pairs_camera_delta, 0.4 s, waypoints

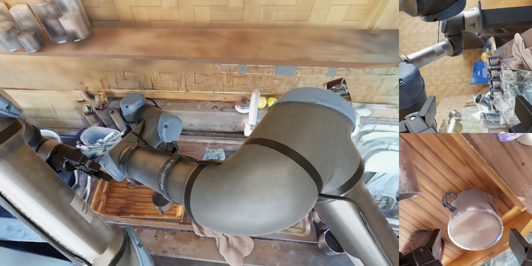R -121 131 884, 22 71 67, 73 -57 36, 78. L -274 122 702, 93 31 -20, 2 50 87, 88. Camera 870, -5 -58 -82

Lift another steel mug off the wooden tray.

R: position x=+0 y=+9 z=+13 grip=+1 | L: position x=+0 y=+0 z=+0 grip=-1
